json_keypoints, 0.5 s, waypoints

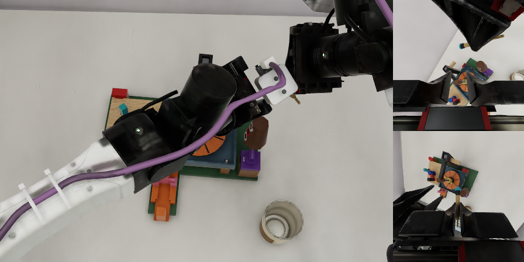R 350 -149 307, 47 37 -80, 23 -93 -29, 9. L 350 -71 292, 71 -60 -38, -70 -55 -45, 39. Camera -12 22 863, 44 -4 -90, -1 -100 4
{"right": {"points": [293.1, -193.7, 402.7, 346.4, -135.5, 311.1, 353.2, -162.6, 302.5]}, "left": {"points": [264.6, 0.5, 336.6, 328.9, -87.3, 278.0, 370.6, -54.6, 305.0]}}

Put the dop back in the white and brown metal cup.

{"right": {"points": [305.9, -206.8, 395.0, 366.3, -151.9, 306.5, 365.7, -169.7, 297.3]}, "left": {"points": [241.3, -61.5, 285.4, 311.9, -158.1, 254.3, 346.6, -126.1, 290.3]}}
